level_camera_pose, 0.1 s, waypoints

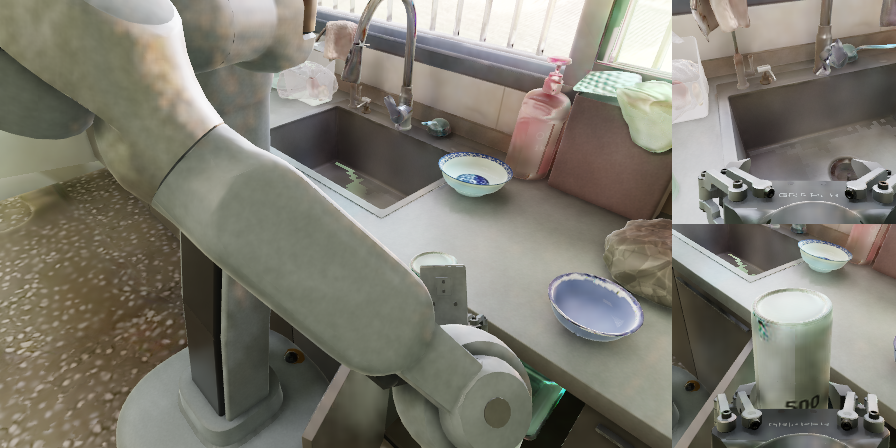R 137 469 423, 18 60 78, 98 -14 -12, 70. L -210 458 1232, 75 56 35, 41 2 -91, 102. Camera 596, 0 59 81, 100 0 0
R534617356518560578598486488070 L448615558575556535541502409102

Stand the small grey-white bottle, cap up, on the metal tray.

R535619355518560578598487488029
